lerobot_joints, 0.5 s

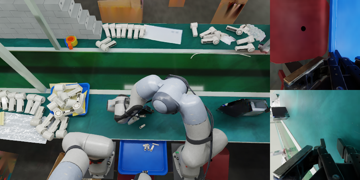R joints 34 44 26 -113 -44 86 85, 299 -58 26, 5 -89 -45, -4 45 -89, 29. L joints -8 -43 -130 -147 -27 144 -24, -115 -1 -41, 53 12 -84, 85 0 53, 7. Camera -134 43 1208, 46 2 -89, 3 -100 -1
{"right_j1.pos": 33.8, "right_j2.pos": 43.8, "right_j3.pos": 25.6, "right_j4.pos": -112.7, "right_j5.pos": -44.0, "right_j6.pos": 85.9, "right_j7.pos": 84.5, "right_grip.pos": 32, "left_j1.pos": -8.1, "left_j2.pos": -42.6, "left_j3.pos": -130.4, "left_j4.pos": -147.4, "left_j5.pos": -26.9, "left_j6.pos": 143.6, "left_j7.pos": -23.7, "left_grip.pos": 8}

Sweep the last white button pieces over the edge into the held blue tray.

{"right_j1.pos": 34.3, "right_j2.pos": 42.9, "right_j3.pos": 28.0, "right_j4.pos": -116.2, "right_j5.pos": -38.5, "right_j6.pos": 86.8, "right_j7.pos": 90.9, "right_grip.pos": 33, "left_j1.pos": -8.1, "left_j2.pos": -42.6, "left_j3.pos": -130.4, "left_j4.pos": -147.4, "left_j5.pos": -26.9, "left_j6.pos": 143.6, "left_j7.pos": -23.7, "left_grip.pos": 0}
